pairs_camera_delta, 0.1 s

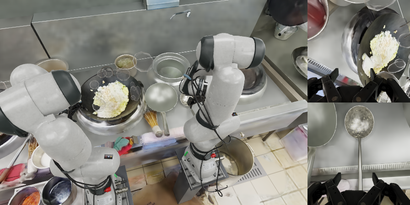R 301 31 1274, -1 62 78, 98 -13 12, 89. L -457 73 1126, 26 23 94, 50 -87 7, 89. Camera 1184, 1 -61 -79

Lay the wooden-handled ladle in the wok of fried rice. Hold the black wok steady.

R: position x=+1 y=-6 z=+4 rotation rx=+0.8 ry=+0.0 rz=-0.3 | L: position x=+2 y=-7 z=+1 rotation rx=+1.0 ry=+1.0 rz=-0.3
